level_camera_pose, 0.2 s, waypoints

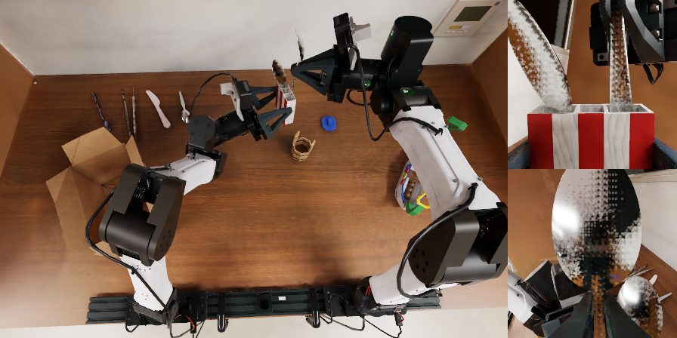R 86 417 369, -99 4 13, 13 24 96, 8. L 64 508 362, 90 -28 33, 28 -19 -94, 66. Camera 793, 0 93 36, 100 0 0
R521604342401504513513524596008 L516627340590472533528481406066

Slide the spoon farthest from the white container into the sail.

R519608340401504515516519597004 L516627341590472533529480406060
